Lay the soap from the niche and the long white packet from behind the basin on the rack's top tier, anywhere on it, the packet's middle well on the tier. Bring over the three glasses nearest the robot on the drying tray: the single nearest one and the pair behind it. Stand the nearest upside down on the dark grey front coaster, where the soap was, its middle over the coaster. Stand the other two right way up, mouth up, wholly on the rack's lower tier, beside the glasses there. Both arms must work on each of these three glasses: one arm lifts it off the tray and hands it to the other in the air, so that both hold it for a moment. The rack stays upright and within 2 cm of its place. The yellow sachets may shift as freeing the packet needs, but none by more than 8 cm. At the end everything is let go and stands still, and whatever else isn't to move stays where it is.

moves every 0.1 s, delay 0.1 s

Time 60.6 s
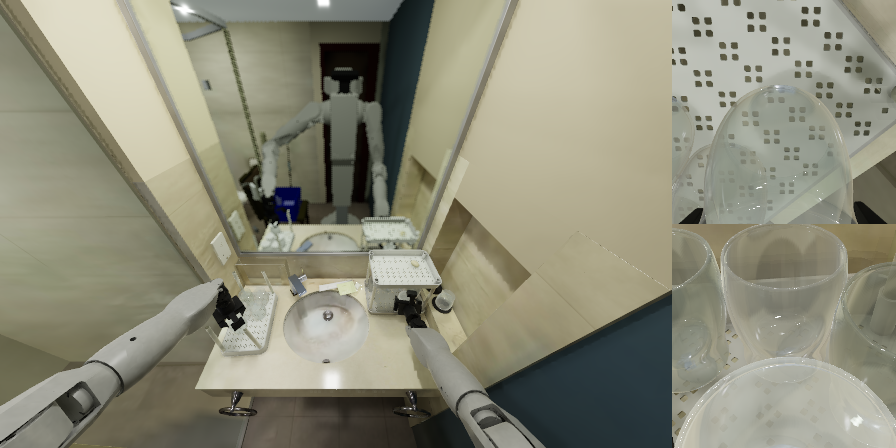C538 R587733386508539592600501491084e580652245 L390707345498600498434497425058e379612246 E500538

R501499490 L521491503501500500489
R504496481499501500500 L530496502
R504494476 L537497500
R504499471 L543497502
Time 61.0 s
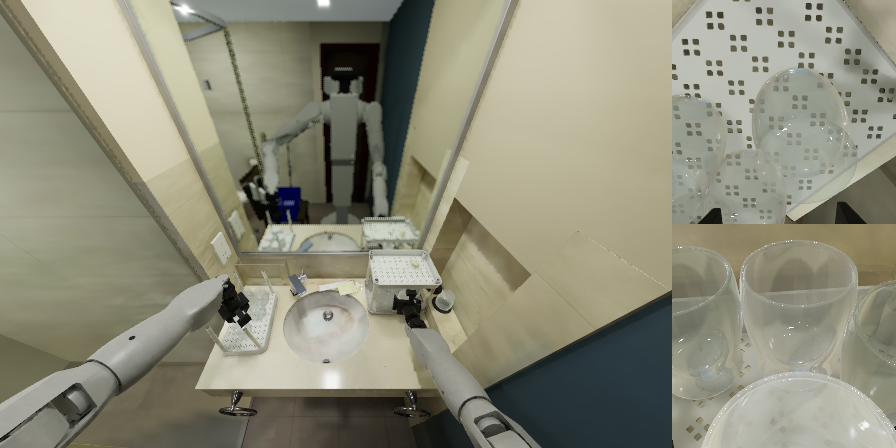C538 R585730384507538592600502491084e581653242 L396704346497600499435498424045e379612246 E500538

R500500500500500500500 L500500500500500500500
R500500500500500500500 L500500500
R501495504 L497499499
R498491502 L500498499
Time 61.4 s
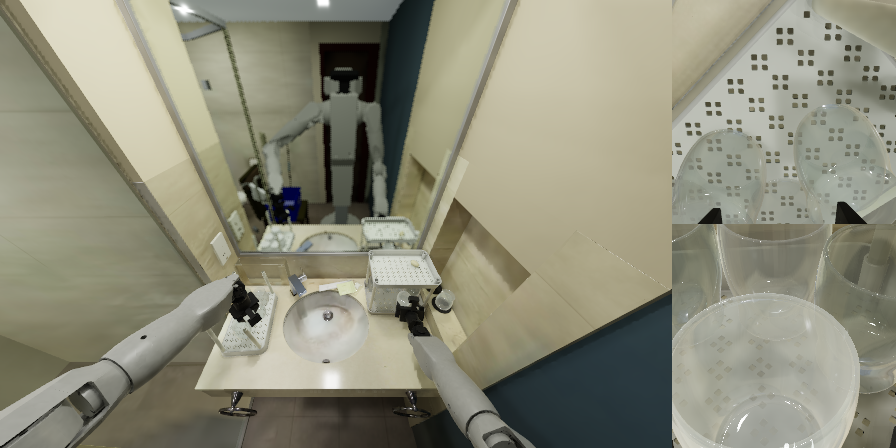C538 R587732379508540591600501491084e583654236 L404705346499600499434498425045e381614247 E500538

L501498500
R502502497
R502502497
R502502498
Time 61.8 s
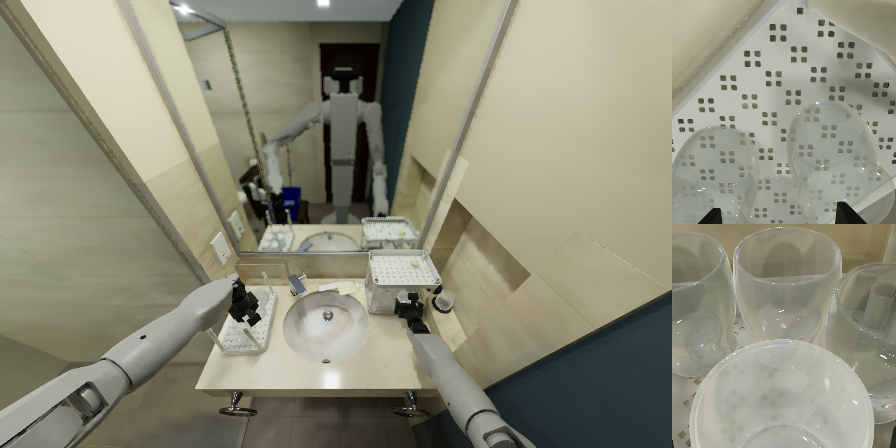C538 R586730380508539592600501491084e583654237 L404705346498600498434497425045e381614247 E500538

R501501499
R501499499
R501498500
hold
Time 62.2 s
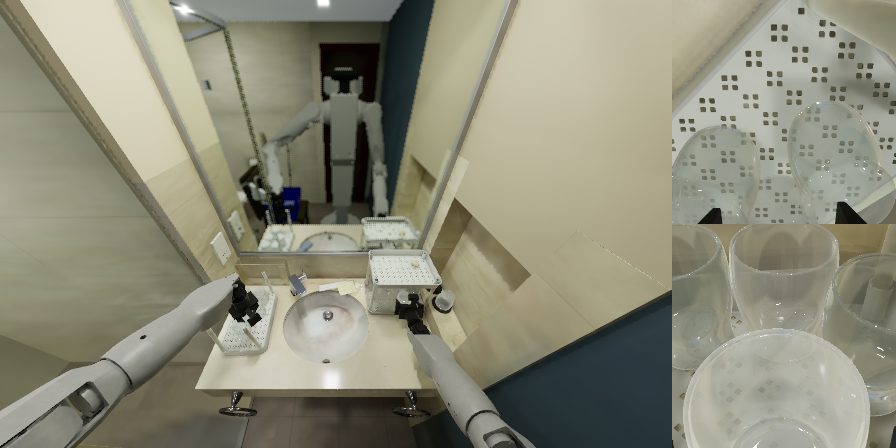C538 R587731380508539592600501491084e583654235 L404705346498600499434498425045e381614247 E500538

hold
R499498501
R500495487 L492499499500493499530
R501492474499501500500 L485498499500486499530
R499490463 L482498499500483500518
R502491459 L480501496499484501500
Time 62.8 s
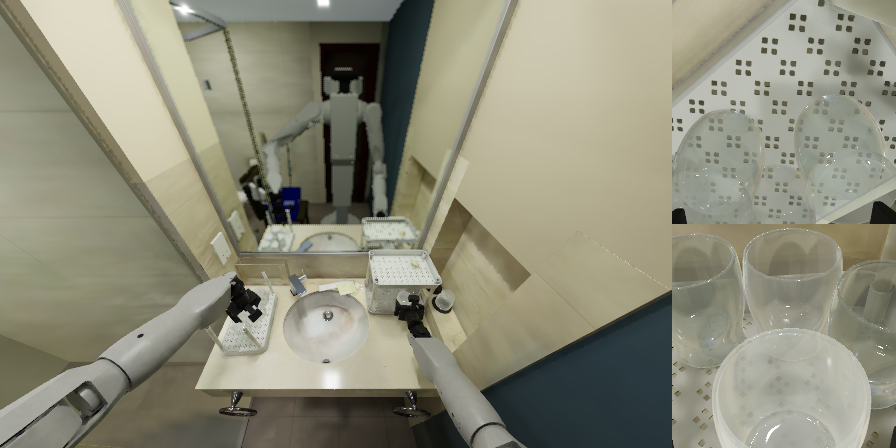C538 R585727373508539592600502490084e584655227 L401702349499600501446501416075e381614247 E500538

R501492469 L486502495499489500500
R499489472 L487502495499489500500
R498487472 L487501496499488500500
R497483475 L485500497499488500500
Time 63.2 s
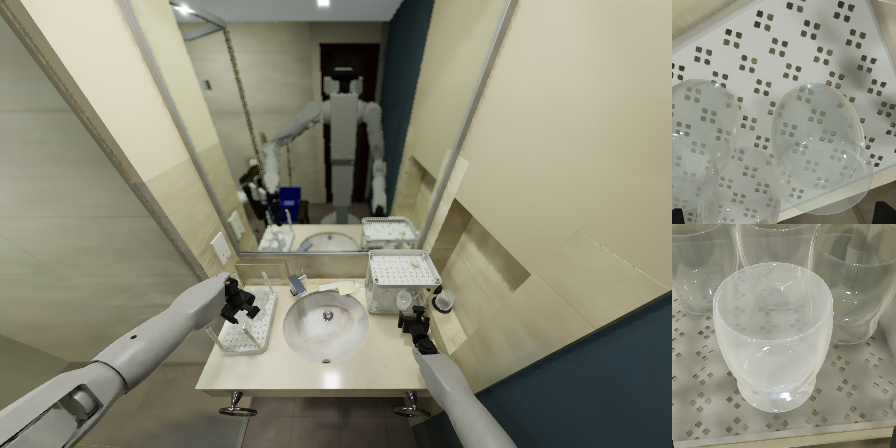C538 R585725362509541591599501490084e587657215 L397703348500600501459501409075e380614246 E500538

R501491481 L489500497499492500500
R502499488 L488505496499492500500
R501499496 L487508496499490500500
R501497500 L490507496499493500500
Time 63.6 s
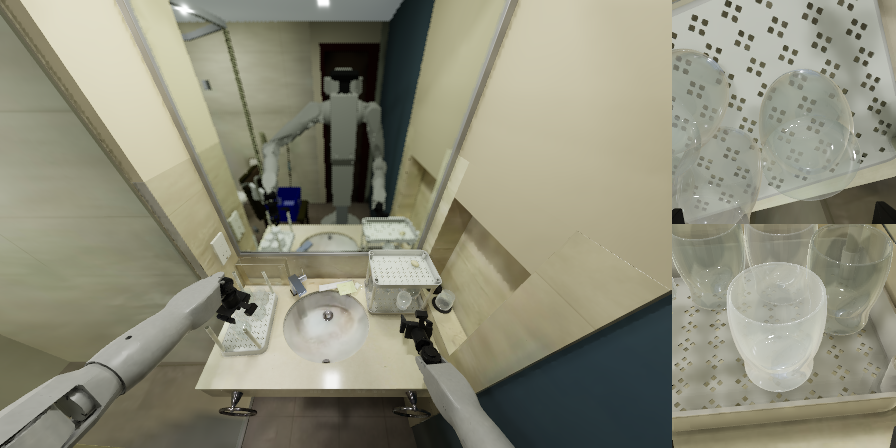C538 R585723355509541591600501490084e589656207 L393703348500600500471500404075e380614246 E500538

R501496502 L495507495
R501496502 L497508496
R501498501 L497509496
R501498501 L496508495
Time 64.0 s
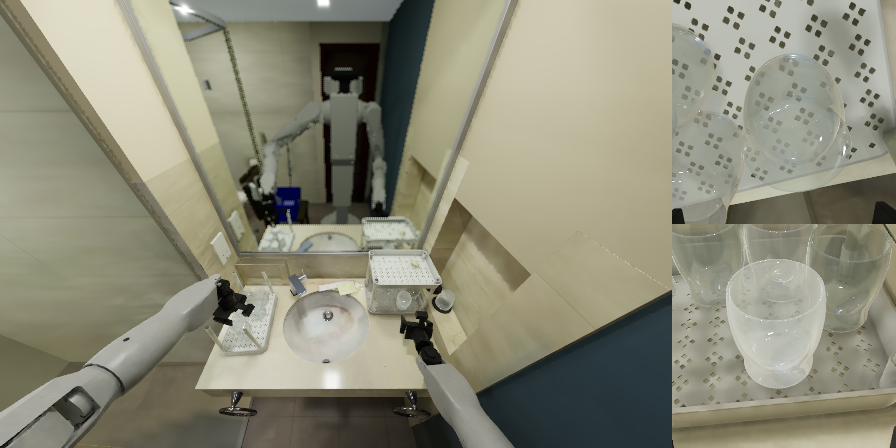C538 R585723355509541591599501490084e590656207 L389706347499600500476500403075e380614245 E500538

L498508495
L498509495
L498509496
L499506496
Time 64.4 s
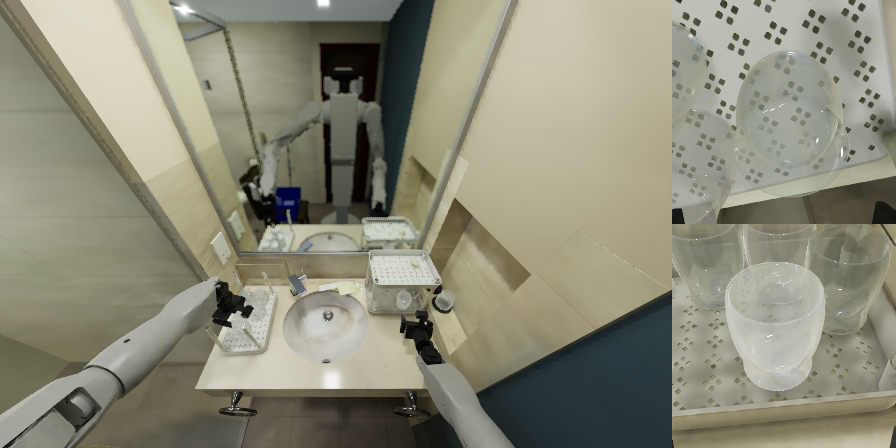C538 R585723355509540591599501490084e590656207 L388708346499600500477500403075e380615245 E500538

L500503497
L500501498
L500501498
L500501498
hold
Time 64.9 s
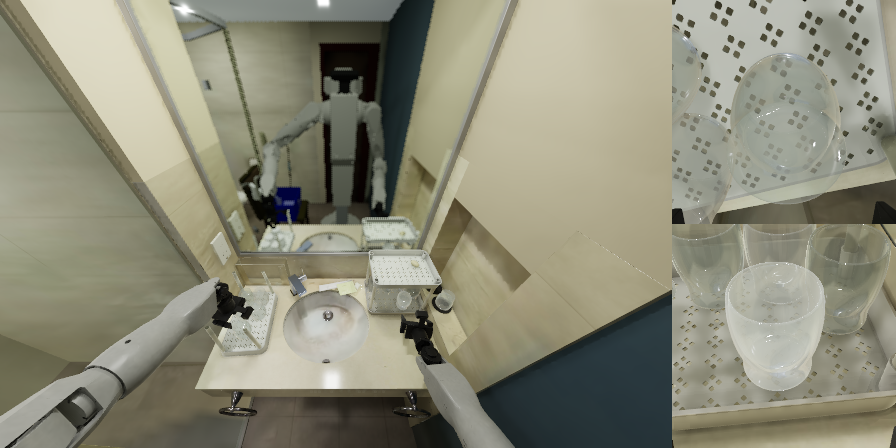C538 R585723355509540591599501490084e590656207 L388709346500600500477500403075e381615245 E500538

hold
hold
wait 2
R496490491500499508506 L501506499
R493482481501499516506 L502514498
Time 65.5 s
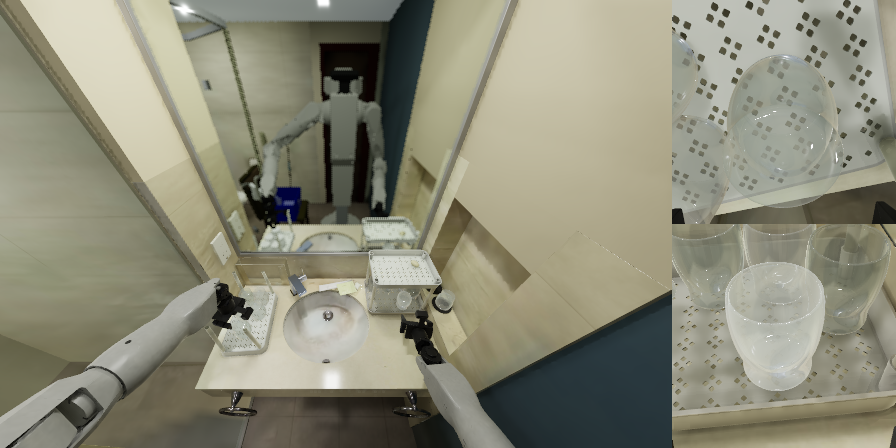C538 R585722355508541591599503490085e590656206 L388710345500600500476500403075e381616245 E500538

R492475476503499519500 L503517498
R489482470501500518500 L504516498
R489484470500500518500 L502513501
R490479473501499519500 L500512502
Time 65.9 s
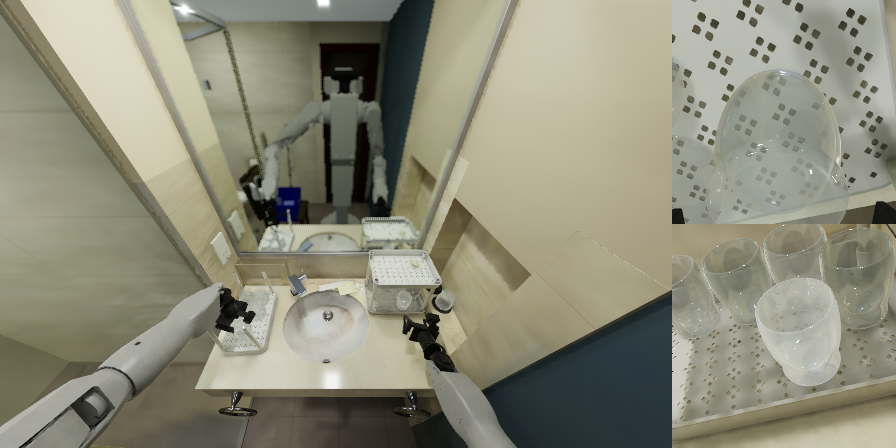C538 R583712346497539592594531490089e590655194 L389717344500600500476500403075e384619246 E500538

R489478474502499519500 L500511503
R490478474502500518500 L501510503
R490479474502500518500 L501504503
R489481473501500519500 L501499503
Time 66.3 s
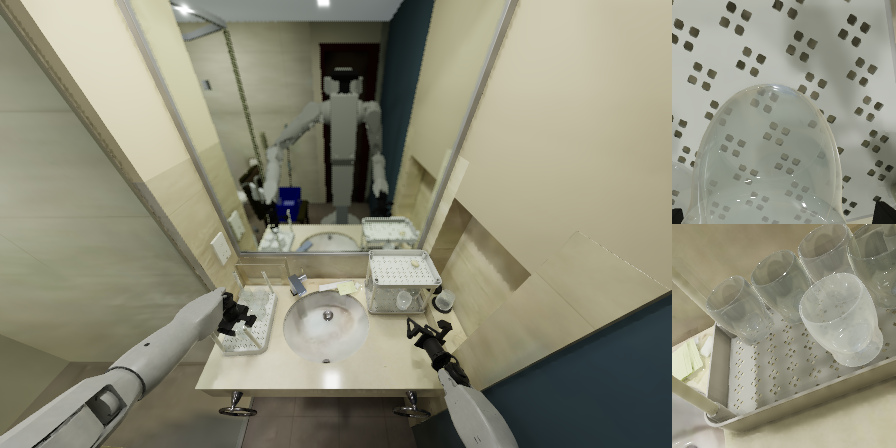C538 R581704339488534593585553491089e589653184 L389723343500600499476499403075e386621247 E500538

R490480473501500519500 L500496504500500500471
R491478474502500519500 L499495504500500501471
R491478474502500519500 L499496503500500501484
R491479474501500518500 L500497502500500500488
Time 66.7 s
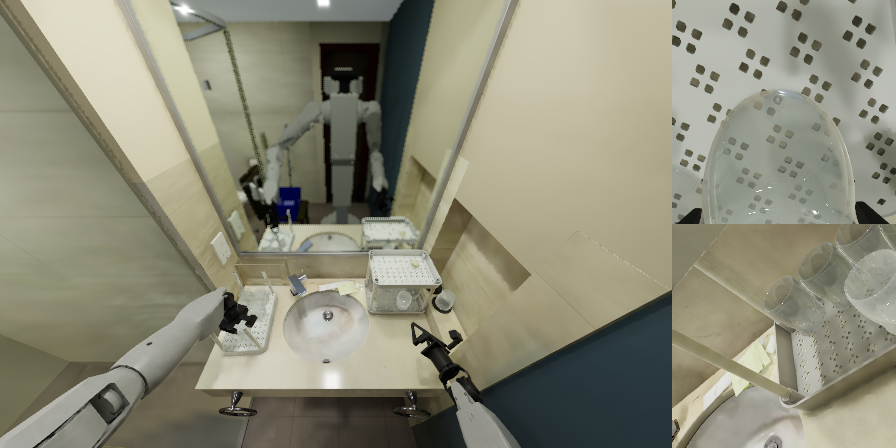C538 R578694329479526594565576493089e585650173 L389723344499600499476498403060e387621247 E500538

R490479474501499518500e481491474 L500498501500500500488
R490478474502499519500e480491475 L500498501500500500488
R491478475502501519500 L500485500
R491479474501500519500 L500473499501499500490
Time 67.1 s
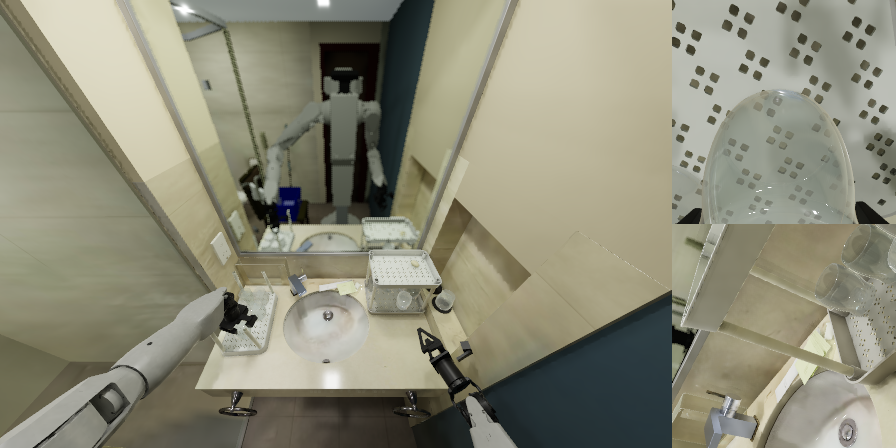C538 R575686320473518595543590495089e579647164 L390722343499600497475497403060e386620247 E500538

R491478474501500519500 L507465502
R493477475502500518500 L504463502
R492477475502500518500 L513468502
R492478475502500519500 L524471504
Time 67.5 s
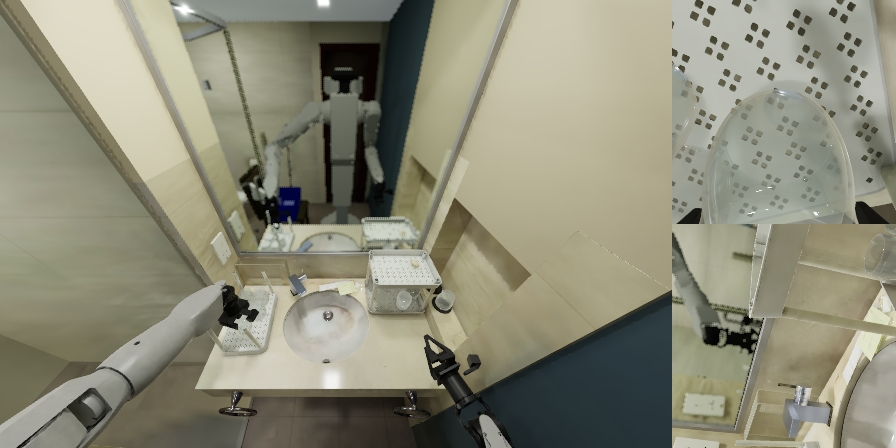C538 R572677310469508595517598498089e574644155 L394709344499600499476499403060e382617245 E500538

R496487484501501511500 L533482505
R497496493500501503500 L537489508
R499499498 L540495508
R499498500 L529497505
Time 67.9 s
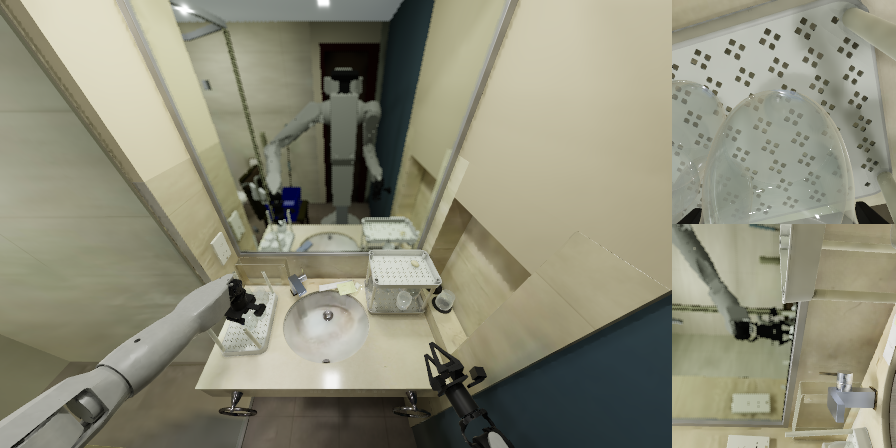C538 R571674305470504595507600498089e571641151 L405704346499600499477499403060e383617246 E500538

R499498500 L528496504
R499498500 L531495505
R499498500 L535493507e515511507
R499498500 L537491509501501499490e516511507
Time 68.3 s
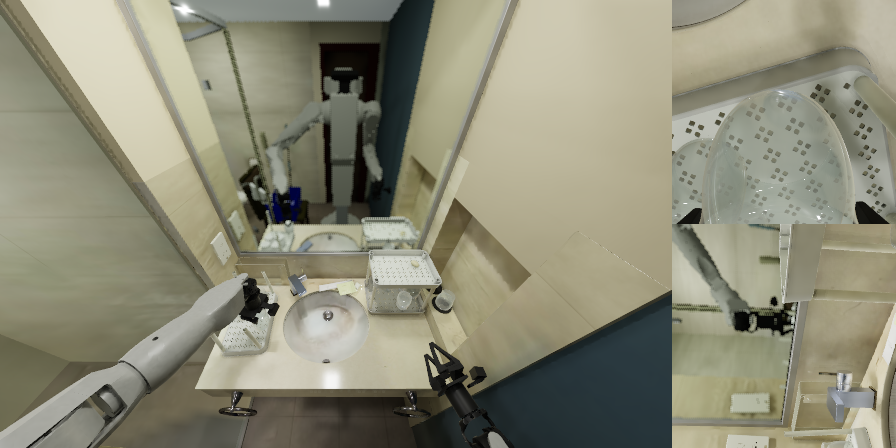C538 R571674305470504595507600498089e571641151 L416704347498600498477498403060e387621248 E500538

L543493506501501497490
L542496502500501497490
L539494500501501494490
L539491499501501491490
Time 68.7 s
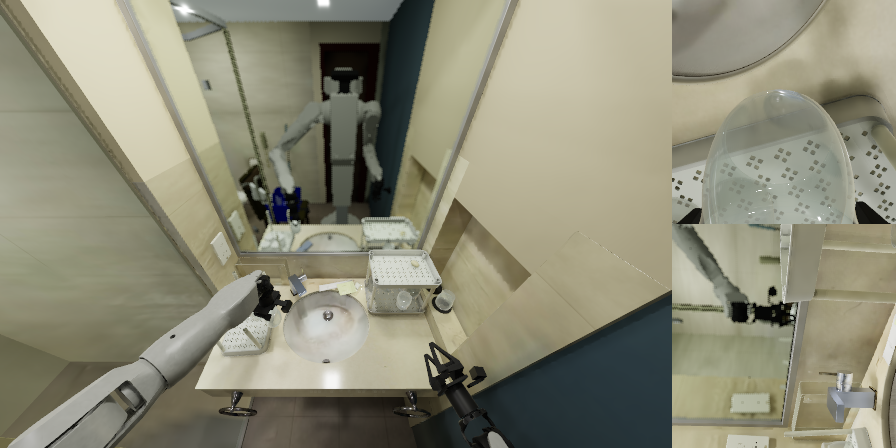C538 R571674305470504595507600498089e571641151 L430703349501600499476499403060e392624250 E500538

Re505498499 L537490498501501490490
Re506498500 L536493495501501488490
L537493493500502486490
L536493491500502487490
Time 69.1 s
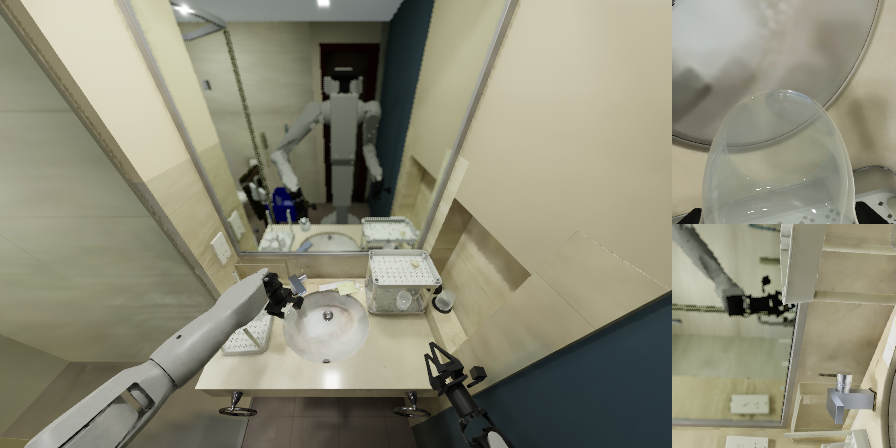C538 R571674306470504595508600498089e572641151 L446698349519598500475505403060e395627250 E500538

L536493490500502487490
L540493490501502486490
L539493490501502486490
L538493490500502486490
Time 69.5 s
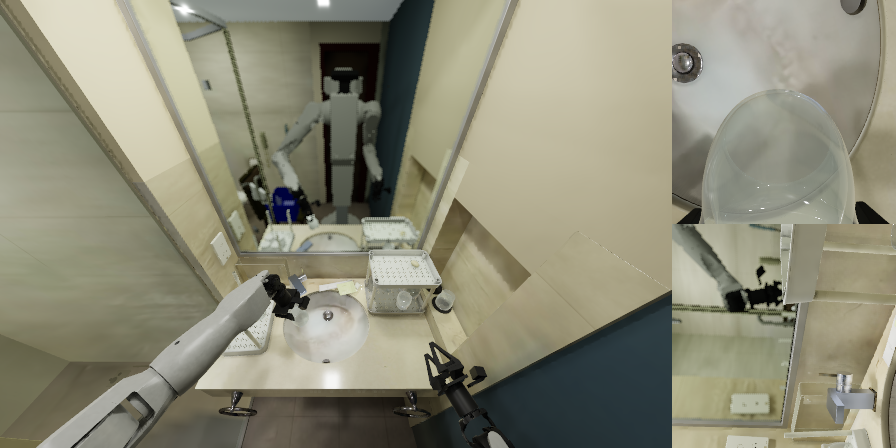C538 R571674306470504595507600498089e572641151 L457696346533594500474509404060e396629248 E500538

L538492490500502486490
L537491492501502486490
L539490492501502486490e515514491
L539491491500502486490e517515490
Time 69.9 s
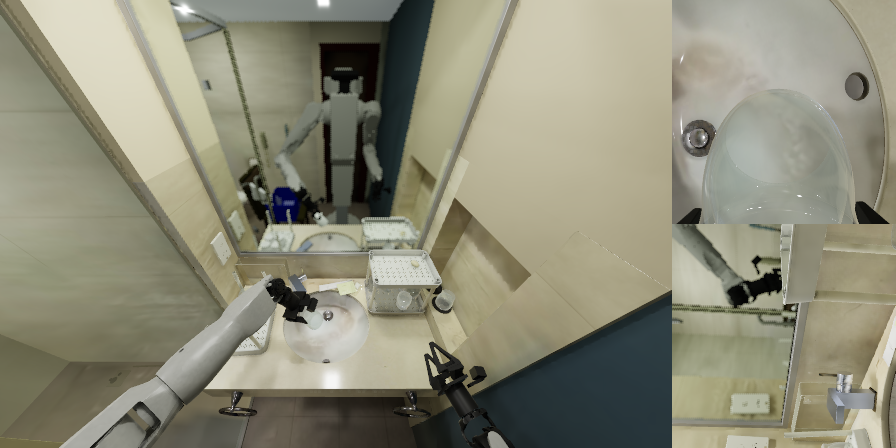C538 R571674306470504595507600498089e572641151 L472693342552586499474514404060e401634244 E500538

L540492490500502486490
L541493488500502485490
L540491490501501485490
L537491491501501486490
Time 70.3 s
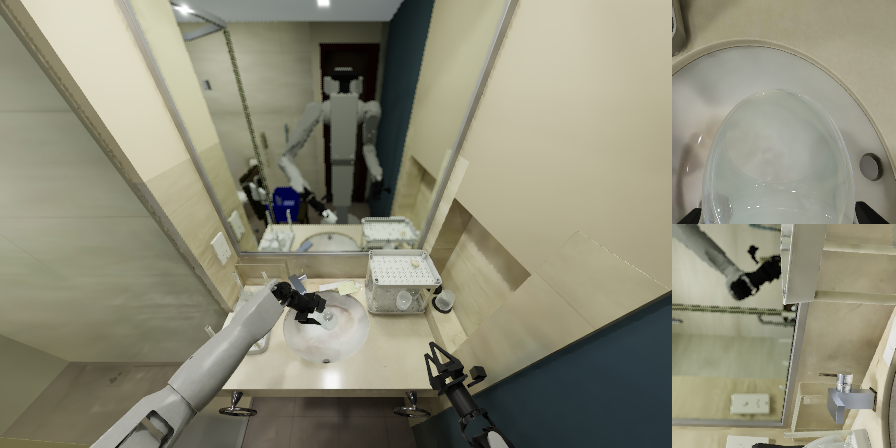C538 R571674306470504595507600498089e572641151 L485691340565576498475518405060e406639242 E500538

L539490490500502486490
L540489490500502485490
L538489493501501485490
L537490492500501485490
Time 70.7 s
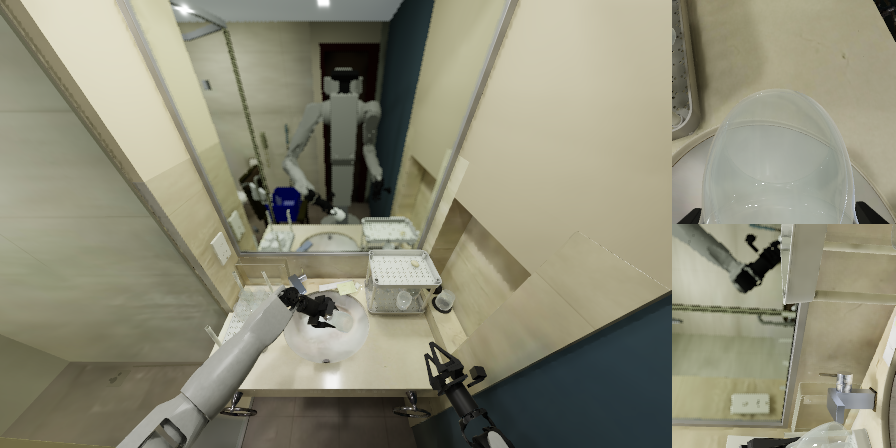C538 R571674306470504595507600498089e572641151 L499688336578563496477523406060e412643240 E500538

L538491491500501485490
L538491491500501485490
L539490491500501485490
L538489491500501485490
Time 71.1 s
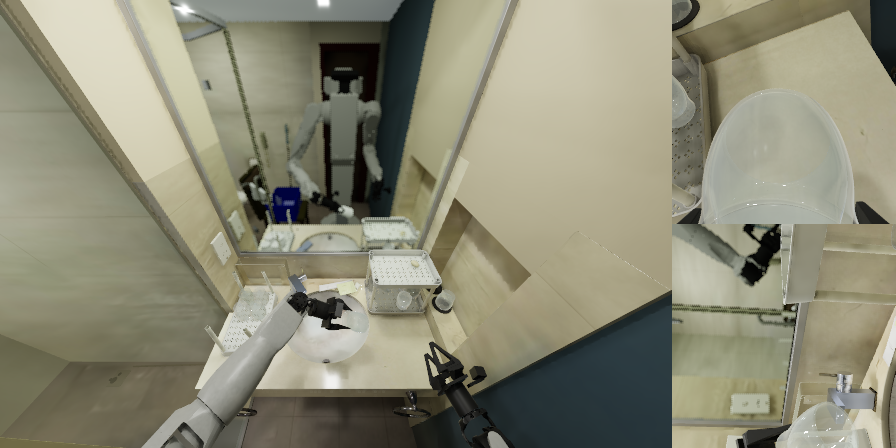C538 R571674306470504595507600498089e572641151 L515685333589545494480528406060e421647238 E500538

L537489492500501486490
L538490491500501486490
L539489491500501485490e531510493
L539489490500501484490e532509493
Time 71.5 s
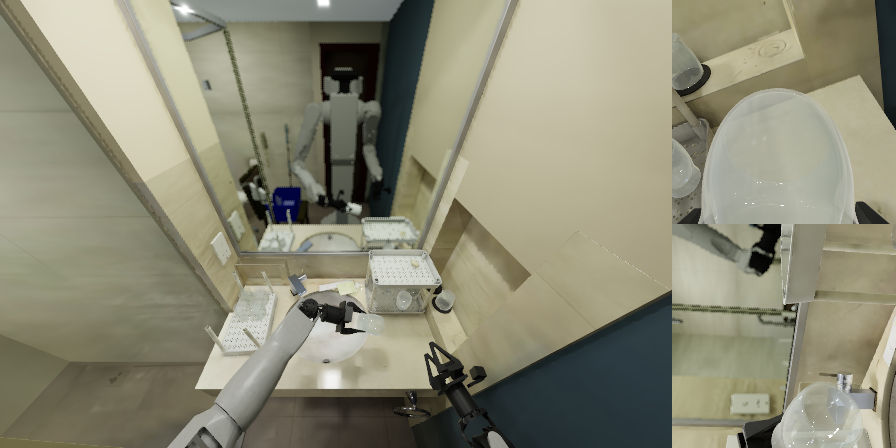C538 R571674306470504595507600498089e572641151 L528682330596529493483531407060e430651237 E500538

L541488490500501484490
L539489490500501485490
L536490491499501486490
L524492495499500490490
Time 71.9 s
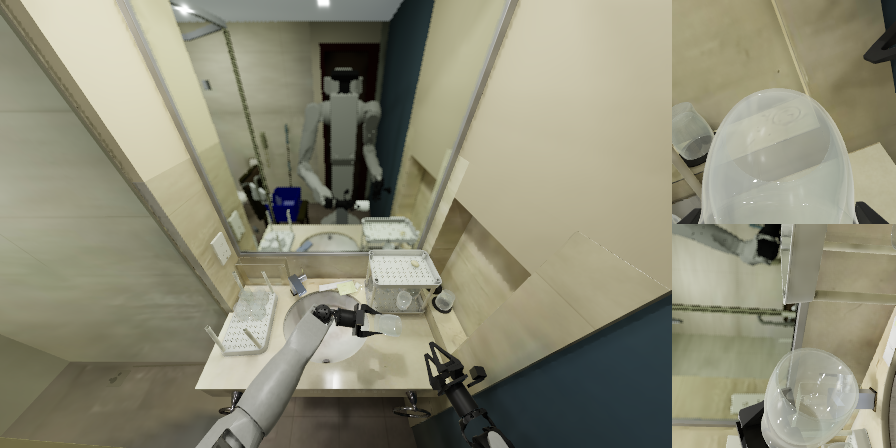C538 R571674306470504595507600498089e572641151 L541679327599512491487534407060e440654236 E500538

L520493496500500492490
L517492496500500492490
L517492498500500493490
L517491497500500493490
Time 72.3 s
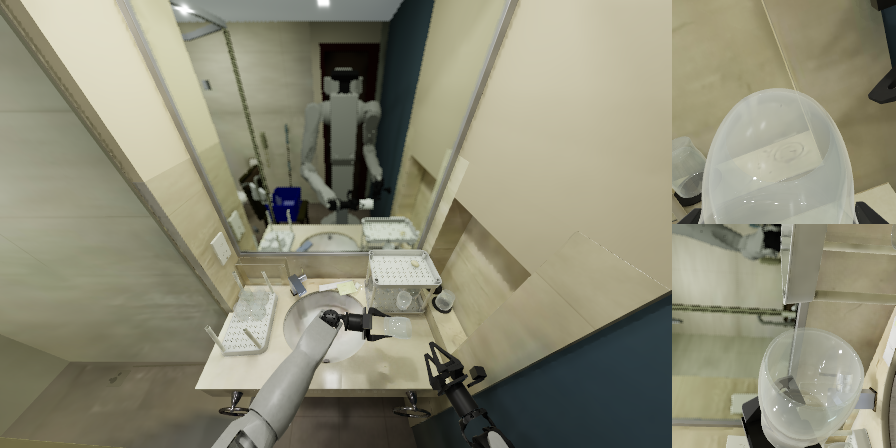C538 R571674306470504595507600498089e572641151 L548679325599502490490534407060e447655235 E500538

L514491498500500494490
L511492499500500495490
L510493499500500496490
L509493499501499495490
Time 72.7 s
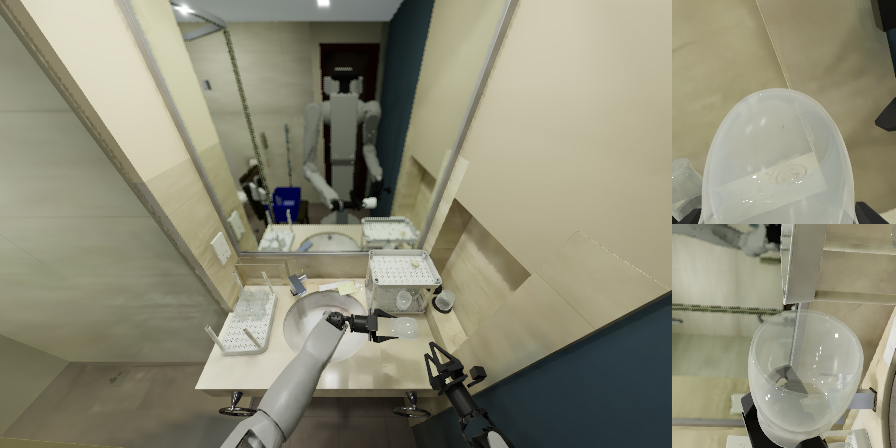C538 R571674306470504595507600498089e572641151 L552678323599498489491534407060e450655235 E500538

L509492499501499495490
L509493499500500495490
L506494499500500497490
L504495500
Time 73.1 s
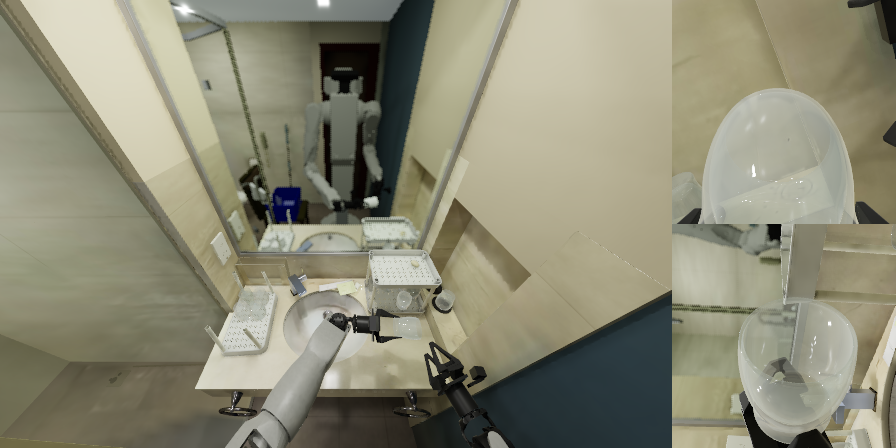C538 R571674306470504595507600498089e572641151 L555677323599493489492535407060e452655235 E500538

L502494501
L502494501
L502494502
L502494501
L501494501
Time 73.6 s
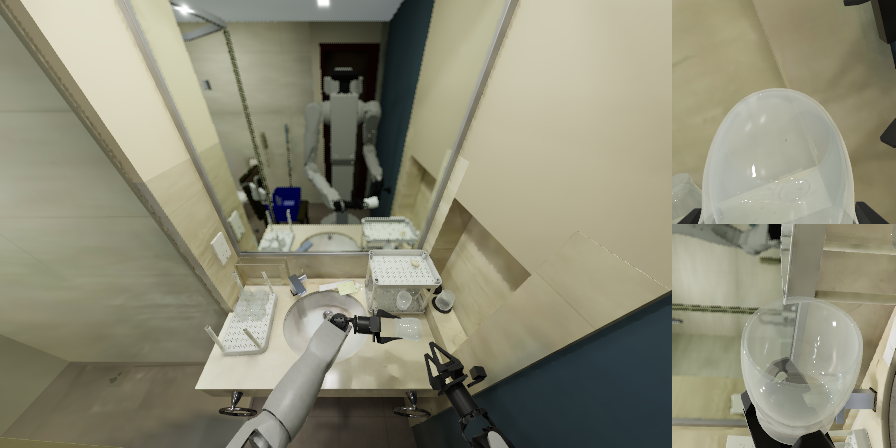C538 R571674306470504595507600498089e572641151 L555677323599494489492535407060e452655235 E500538

L501495500
L501497500
hold
hold
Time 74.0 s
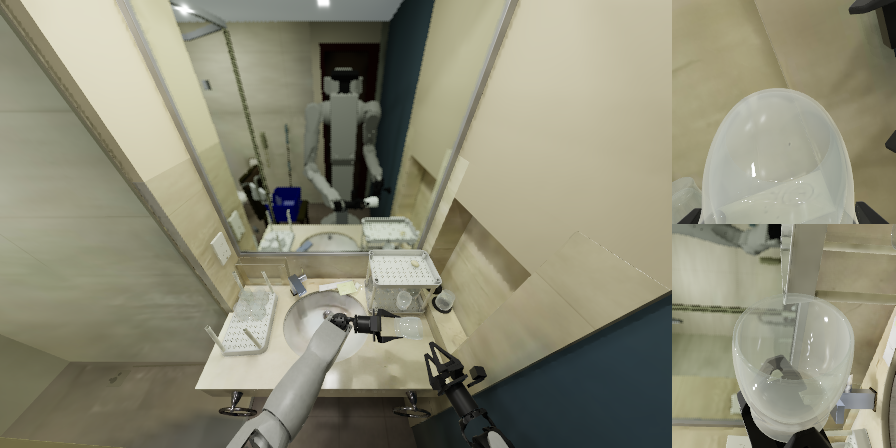C538 R571674306470504595507600498089e572641152 L555676323599493489492536407060e453655235 E500538

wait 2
R493503513500499501500
R486507526
R486506528500500501500
R490501528
R491501530
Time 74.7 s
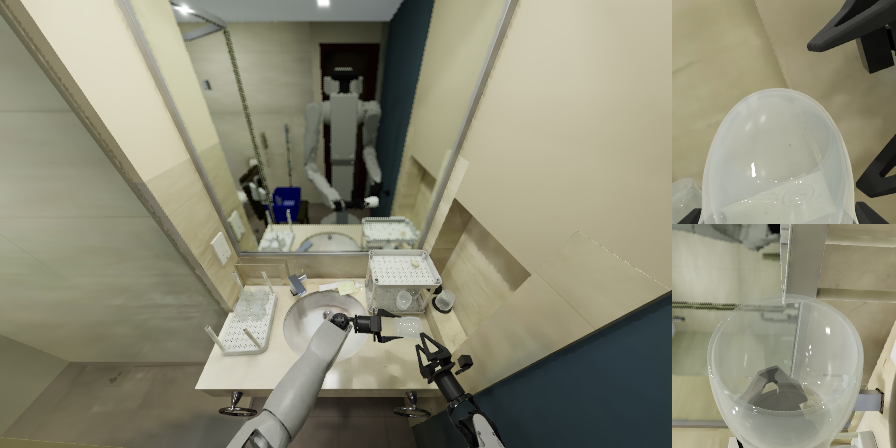C538 R566674316469502595506600499089e571646159 L555676323599492489493536407060e453655235 E500538

R491503529
R490501529
R495498519
R498498508e503502507
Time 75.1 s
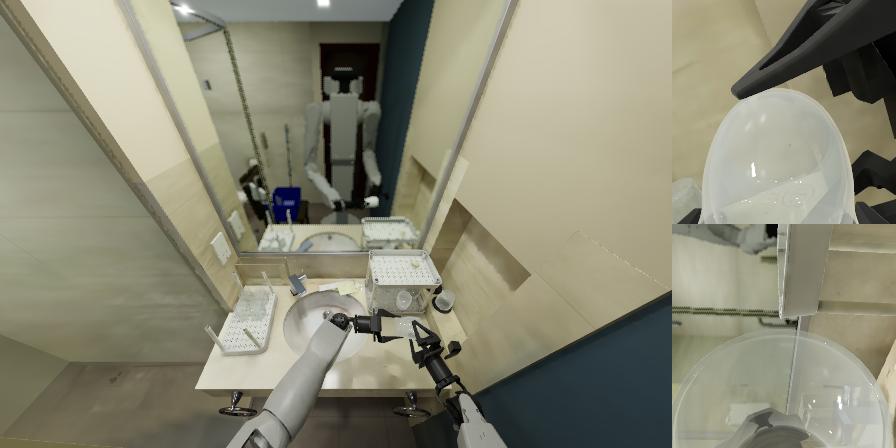C538 R563676324469503595506600499089e570650166 L555676323599492489493536407060e453655235 E500538

R500500501499500500469e504499501
R499503498499499500469
R501500499500499500481
R501498500500500500488
